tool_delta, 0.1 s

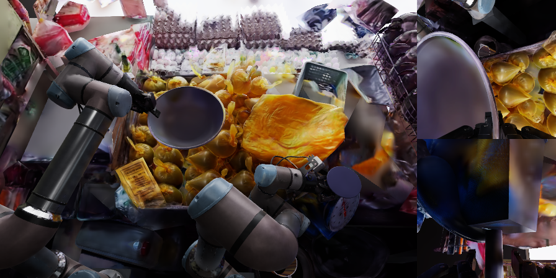R 433 931 343, 94 34 -1, 1 0 100, 49. L -220 729 545, 56 82 -14, -80 57 16, 8. Camera 1075, -4 86 51, 100 5 0

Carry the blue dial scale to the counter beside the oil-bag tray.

R499497482490500496499 L500500500500500500492
